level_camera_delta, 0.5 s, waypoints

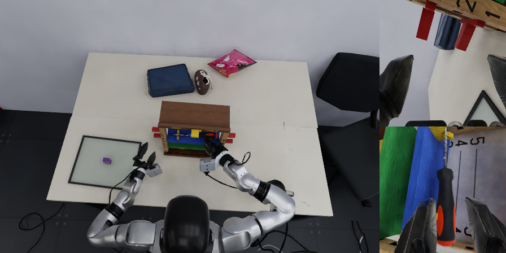R 78 905 346, -58 34 74, -11 -93 34, 31. L -146 988 348, 32 6 94, 29 94 -16, 73. Camera 1096, 2 91 42, 100 -2 0

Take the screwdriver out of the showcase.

R500500500500500500499 L475494515503503531501
